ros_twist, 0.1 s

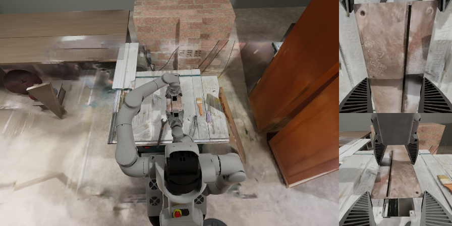R 507 3 102, 85 2 -53, 2 -100 0, 119. L 652 5 104, 34 0 -94, -1 100 -1, 117. Camera -173 48 1292, 49 0 -87, -3 -100 -1

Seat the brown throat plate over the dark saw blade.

right_twist: {linear: {x: 0.001, y: 0.002, z: -0.017}, angular: {x: 0.00, y: 0.00, z: 0.00}}
right_gripper: {position: 0.118}
left_twist: {linear: {x: 0.001, y: 0.005, z: -0.019}, angular: {x: 0.00, y: 0.00, z: 0.00}}
left_gripper: {position: 0.077}
